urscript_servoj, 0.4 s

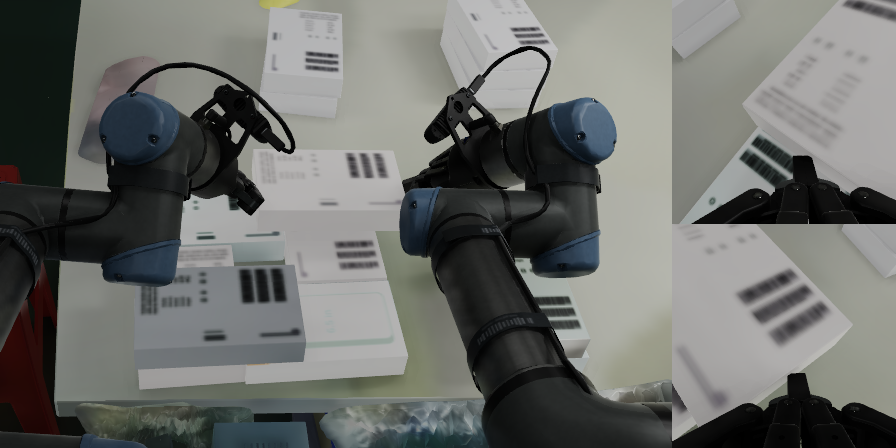R joints -91 -141 -54 -41 117 -50, 924 -294 102, 51 44 -74, 78 -60 18, 0. L joints -96 -143 -51 -38 69 38, 919 -69 102, 53 -41 -74, -74 -65 -17, 0. Camera 6 0 924, 71 -15 -69, -11 -99 11
servoj([-1.5939, -2.4643, -0.9428, -0.7105, 2.0466, -0.8700]) # right
rq_move(255) # right
servoj([-1.6819, -2.4923, -0.8958, -0.6556, 1.2095, 0.6714]) # left
rq_move(254) # left

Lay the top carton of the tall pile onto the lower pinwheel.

servoj([-1.5679, -2.5079, -0.8860, -0.7107, 2.0519, -0.8578]) # right
servoj([-1.6616, -2.5096, -0.8788, -0.6620, 1.1974, 0.6881]) # left
